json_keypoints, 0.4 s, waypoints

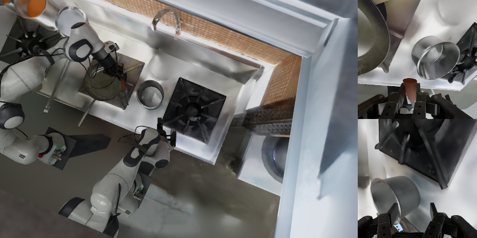R 453 -313 144, 49 37 -79, -74 -30 -60, 60. L 595 3 241, -28 -50 -82, 55 -78 30, 23. Camera 470 -450 1383, 5 3 -100, 44 -90 0
{"right": {"points": [394.7, -357.8, 238.9, 482.8, -300.9, 168.1, 423.3, -325.1, 120.0]}, "left": {"points": [628.8, 63.8, 339.5, 607.0, -13.3, 247.7, 583.7, 20.0, 235.1]}}

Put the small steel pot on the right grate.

{"right": {"points": [450.4, -246.1, 261.4, 528.8, -211.0, 168.5, 461.3, -239.0, 135.5]}, "left": {"points": [629.1, 108.0, 326.2, 593.0, 37.4, 235.6, 580.9, 52.6, 230.8]}}
